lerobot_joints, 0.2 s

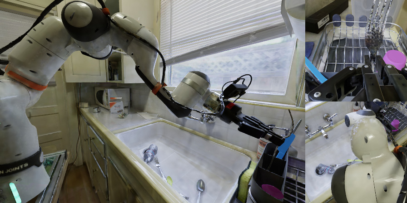R joints -3 37 -21 -92 -80 136 -61, 700 -404 396, 21 -91 -37, -97 -24 3, 12. Camera 240 -533 566, 44 88 -18, 90 -44 0
{"j1.pos": -2.7, "j2.pos": 37.1, "j3.pos": -20.9, "j4.pos": -91.6, "j5.pos": -80.4, "j6.pos": 136.1, "j7.pos": -60.6, "grip.pos": 14}

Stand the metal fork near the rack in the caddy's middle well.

{"j1.pos": -3.8, "j2.pos": 40.2, "j3.pos": -20.5, "j4.pos": -89.2, "j5.pos": -80.0, "j6.pos": 138.4, "j7.pos": -58.9, "grip.pos": 0}
